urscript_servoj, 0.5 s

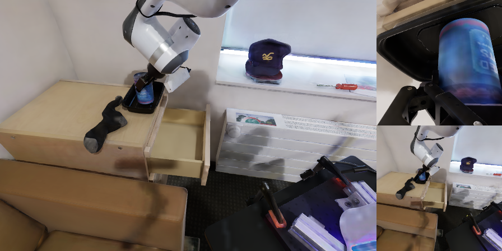R joints 30 55 -8 -84 80 168 -86, 764 287 81, 51 36 -78, -58 81 -1, 73. Camera 67 422 480, 67 -34 -66, -42 -91 5
servoj([0.5238, 0.9644, -0.1353, -1.4576, 1.3968, 2.9382, -1.4957])
rq_move(48)

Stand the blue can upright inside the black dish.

servoj([0.4910, 1.0057, -0.1034, -1.4084, 1.4499, 2.9381, -1.5633])
rq_move(162)
